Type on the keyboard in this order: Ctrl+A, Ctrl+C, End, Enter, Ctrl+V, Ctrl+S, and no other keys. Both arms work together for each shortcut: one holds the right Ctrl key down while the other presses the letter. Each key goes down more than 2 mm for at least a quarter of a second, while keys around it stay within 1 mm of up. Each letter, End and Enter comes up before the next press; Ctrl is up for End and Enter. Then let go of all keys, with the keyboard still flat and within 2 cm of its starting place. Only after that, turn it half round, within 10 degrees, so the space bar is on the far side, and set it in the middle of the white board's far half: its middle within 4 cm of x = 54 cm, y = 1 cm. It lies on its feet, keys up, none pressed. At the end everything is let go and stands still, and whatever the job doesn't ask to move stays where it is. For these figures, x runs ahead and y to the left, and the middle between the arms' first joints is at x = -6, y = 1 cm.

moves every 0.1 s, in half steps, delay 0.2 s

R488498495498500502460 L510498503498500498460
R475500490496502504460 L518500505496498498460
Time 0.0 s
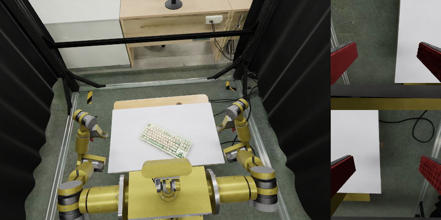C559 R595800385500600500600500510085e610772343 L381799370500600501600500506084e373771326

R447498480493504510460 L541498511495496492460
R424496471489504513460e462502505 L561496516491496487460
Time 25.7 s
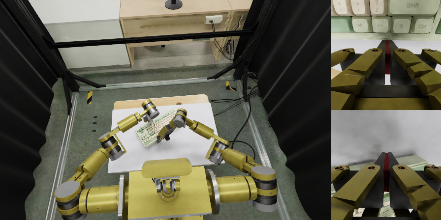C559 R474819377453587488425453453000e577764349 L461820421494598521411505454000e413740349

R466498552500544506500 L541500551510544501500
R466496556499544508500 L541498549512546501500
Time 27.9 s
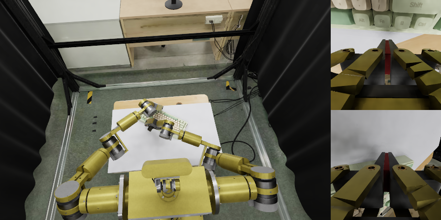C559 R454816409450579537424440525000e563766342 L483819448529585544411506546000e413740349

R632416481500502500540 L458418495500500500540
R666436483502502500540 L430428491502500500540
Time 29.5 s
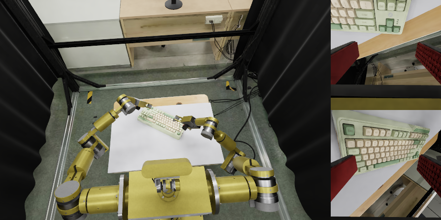C559 R513796401451579537424440526082e601779337 L456798443529585544411506546081e383743348

hold
hold
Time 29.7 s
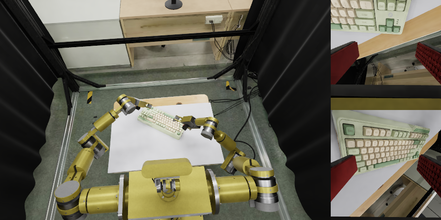C559 R513796401451579537424440526082e601779337 L456798443529585544411506546081e383743348

hold
hold
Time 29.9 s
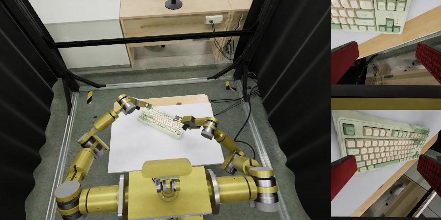C559 R513796401451579537424440526082e601779337 L456798443529585544411506546081e383743348

hold
hold
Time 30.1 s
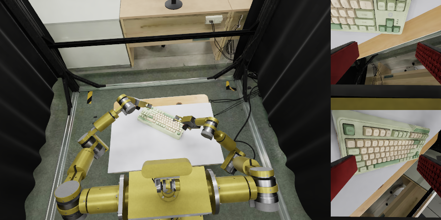C559 R513796401451579537424440526082e601779337 L456798443528585544411506546081e383743348

done
